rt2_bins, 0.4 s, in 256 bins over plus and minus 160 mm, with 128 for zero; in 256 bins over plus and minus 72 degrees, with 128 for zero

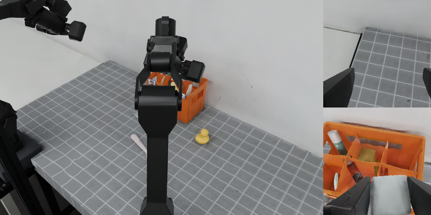R 468 -36 211, 70 18 -69, 20 -98 -4, 28. L 379 370 259, 72 13 -68, 19 -98 0, 60. Camera -232 -491 737, 62 47 -63, 60 -80 0

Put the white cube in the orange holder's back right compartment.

0 190 122 108 126 131 109 254 128 128 128 128 128 128 76
